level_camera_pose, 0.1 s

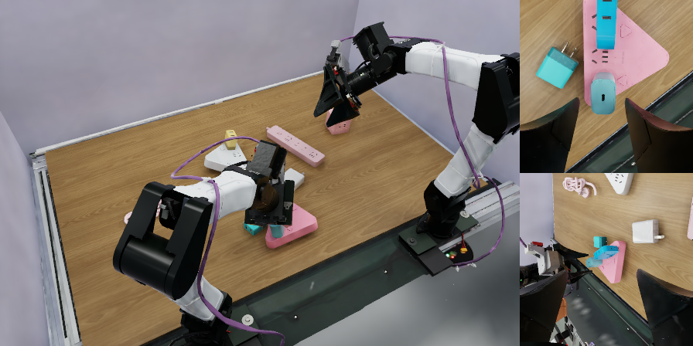R 163 618 816, -82 57 -2, 50 74 45, 82. L 38 757 594, 25 82 51, 96 -18 -19, 55. Camera 837, 0 71 70, 100 -1 0
R541654454418557498550574545082 L509689398525582551596482481055

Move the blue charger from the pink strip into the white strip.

R533658455429570496564566539082 L506678393522584550597485483037
